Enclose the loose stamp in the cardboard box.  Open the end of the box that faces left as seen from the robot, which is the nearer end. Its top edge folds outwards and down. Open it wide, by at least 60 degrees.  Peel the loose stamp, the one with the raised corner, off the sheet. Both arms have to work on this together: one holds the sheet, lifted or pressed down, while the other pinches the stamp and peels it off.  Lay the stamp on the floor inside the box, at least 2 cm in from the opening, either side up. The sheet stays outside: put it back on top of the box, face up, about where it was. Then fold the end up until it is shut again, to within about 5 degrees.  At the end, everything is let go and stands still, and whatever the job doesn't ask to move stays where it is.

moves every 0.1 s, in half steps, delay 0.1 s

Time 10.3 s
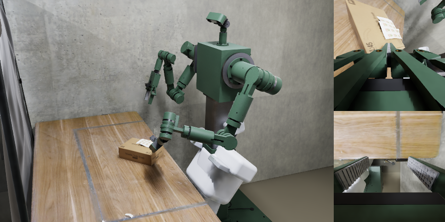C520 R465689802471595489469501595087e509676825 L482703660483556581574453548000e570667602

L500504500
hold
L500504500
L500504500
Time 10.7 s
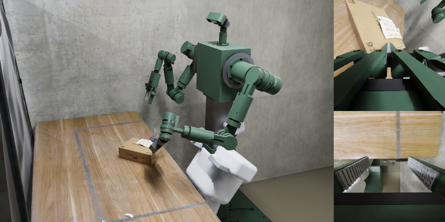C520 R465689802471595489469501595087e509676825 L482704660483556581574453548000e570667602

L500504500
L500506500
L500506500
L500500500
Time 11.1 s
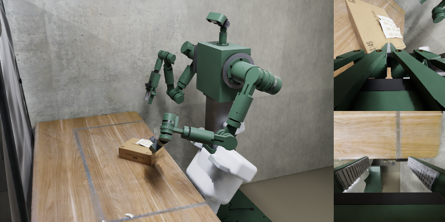C520 R465689802471595489469501595087e509676825 L482705660483556581574453548000e570667602

hold
hold
hold
hold
L500504500
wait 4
L501502498
L503502497
L510502495
L518504492
L519506490
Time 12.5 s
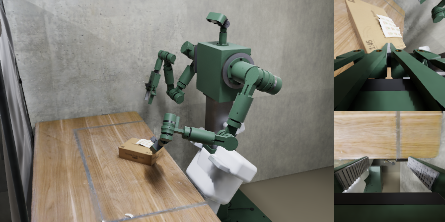C520 R465689802471595489469501595087e509676825 L484705659482556581574454548000e572668602

L519506490
L519508490
L519508490
L518508492
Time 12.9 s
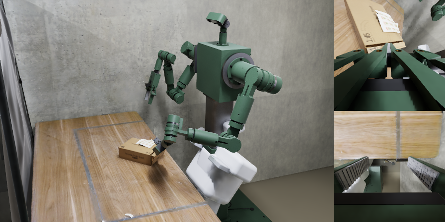C520 R465689802471595489469501595087e509676825 L488706657483556581574453548000e575669601

L515510493
L510508495
L500490500
L495474502
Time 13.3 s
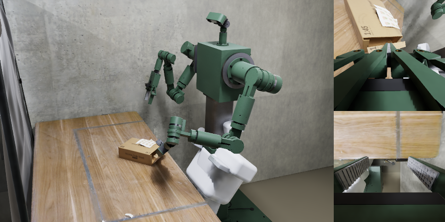C520 R465689802471595489469501595087e509676825 L490706656483556581574453548000e576670601

L485470507
L477468511
L487482506
L497496501
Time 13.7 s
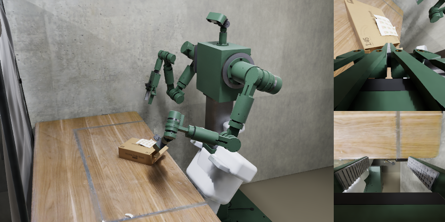C520 R465689802471595489469501595087e509676825 L487700657483556581574453548000e574668601

hold
hold
R500500500498510499460 L495512502
R500500500494518498460 L487522506
R501500498494514498460e498498510 L490518505
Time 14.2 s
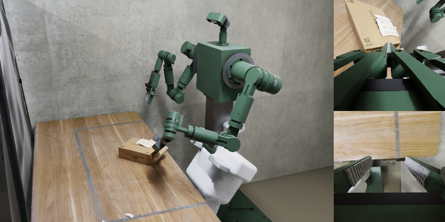C520 R465689802471595489475503597058e509676825 L485703658483556581574453548000e573668601

R500500500494518498460e498498512 L500518500
R499500502494524498462 L505520498
R500500500492526497477 L510520495
R500500500491526497495 L515518493
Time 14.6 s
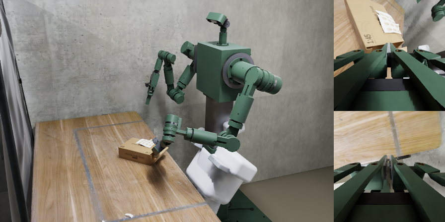C520 R465689802471595490493509599000e509676824 L486707658483556581574453548000e574669602

R501500498492524497500 L516516491
R501500498492524497500 L516514491
R500500500492526497500e501500498 L515516493
R500500500492526497500e500500500 L515518493
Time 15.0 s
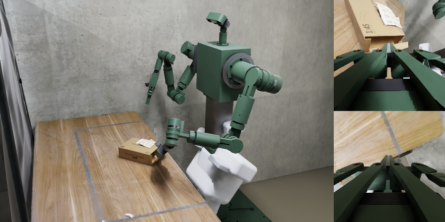C520 R465689802471595489513515598000e510677820 L490710656483556581574453548000e577670601

R500500500492524497500 L515518493
R500500500492524497500 L513518492
R500500500492526497500 L513520494
R501500498492526497500 L512520496
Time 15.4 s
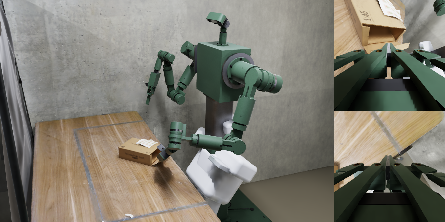C520 R465689802471595490533520592000e510677818 L493714654483556581574453548000e580672601

R499500497492522497500 L503500499
R498500499492520497500 L492482504
R500500500494516498500 L490482505
R501500498496510499500 L492480504
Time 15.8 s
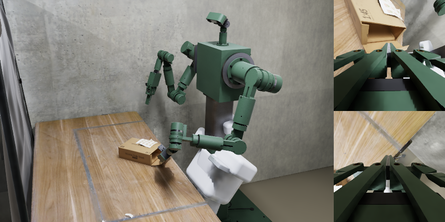C520 R465689802471595489547524585000e510677816 L492713655483556581574453548000e580672601

R500500500498508499500e499500508 L492476505
R500500500498506499500e498500510 L492474505
R500500500498506499500 L494474506
R500500500498508499500 L494476506
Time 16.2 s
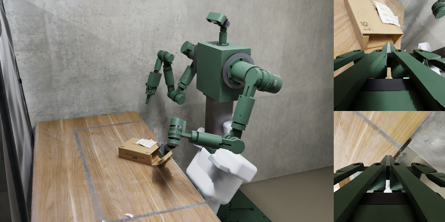C520 R465689802471595489552525582000e510677816 L491707656483556581574453548000e578671601

R500500500498506499500 L492476505
R500500500498506499500 L492478505
R500500500498506499500 L494480504
L497488503
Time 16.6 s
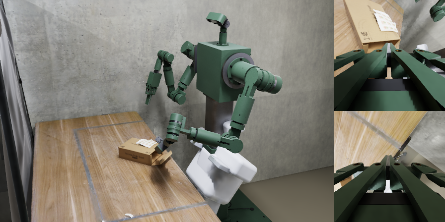C520 R465689802471595489555526579000e511677815 L489703657483556581574453548000e576670601

R500500500500504500500 L497490503497496501500
L496486505496494501500
R500500500498504499500 L498488506496496501500
R500500500498506499500 L496490505
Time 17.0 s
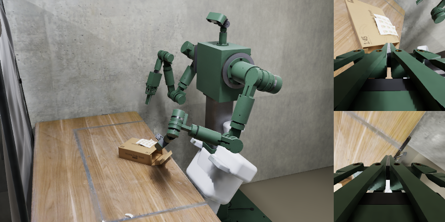C520 R465689802471595489557526578000e511677815 L488700658480558579573455552000e576670601

Re498500510 L496492505496498499500
R500500500498504499500e498500512 L496490505
L499490504497498501500
R500500500498504499500 L497492503
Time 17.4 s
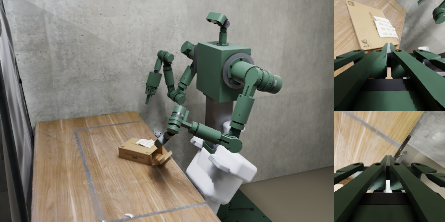C520 R465689802471595489559526576000e510677816 L488698659479560577572456554000e576670602

R500500500498504499500 L499494504498498499500
L499494502497496501500
R500500500500504500500 L497496501
L499496504
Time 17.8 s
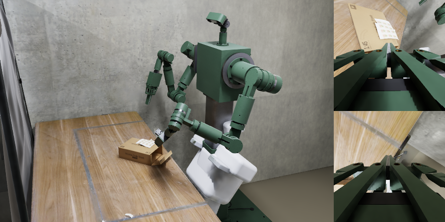C520 R465689802471595489561527575000e511677816 L487697659477561576571457556000e576671602

R500500500498504499500 L499496504498498499500
L497496501
L499496502
Re498500512 L499496502498498499500
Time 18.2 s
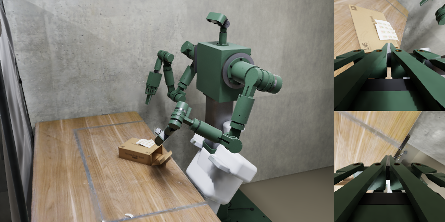C520 R465689802471595489562527574000e511677816 L487696660476561575571458557000e576671603

Re498500512 L497496501
R501500503500504500500 L499496502
L499496502497500501500
L497496501
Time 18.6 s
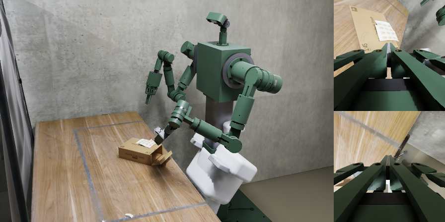C520 R465689802471595490563527573000e510677816 L487695660476563574570459558000e576671603

L497496501498498499500
R500500500498504499500 L499496502
hold
hold
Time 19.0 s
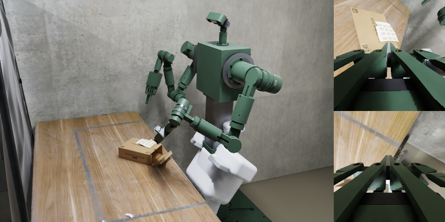C520 R465689802471595489564527572000e510677817 L486694660475563573570459559000e575670603

Re498500510
Re498500510
hold
hold
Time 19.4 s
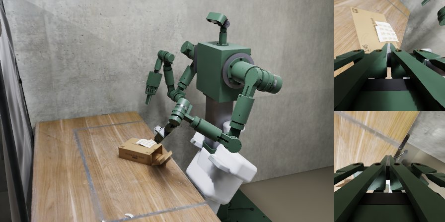C520 R465689802471595489564528572000e510677818 L486694660475563573570459559000e575670603

hold
hold
hold
hold
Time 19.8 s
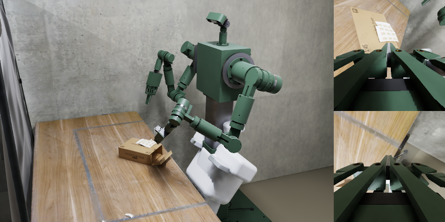C520 R465689802471595489564527572000e510677818 L486694660475563573570459559000e574670603

hold
L499500502490510503514
L498500506479522505507
L495498507476526508509
L495496507476524508500
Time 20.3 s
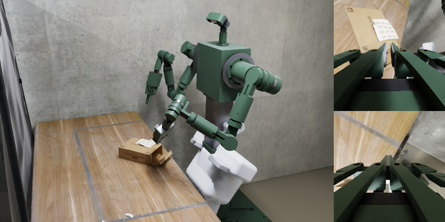C520 R465689802471595489564527572000e510677818 L486694662483572568579469553007e568666602

L495496509476524506506
L493498512478526507506
L495498515478524507508
L495498515476524506506
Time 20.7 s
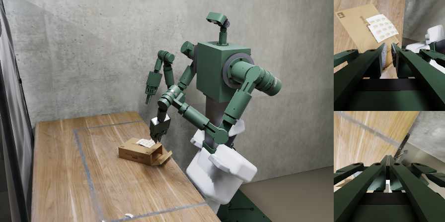C520 R465689802471595489564527572000e510677818 L485694664491582556589481542013e558658602

L494498517476526508507
L493498519476526508505
L495500519476524506507
L494498521478524507505
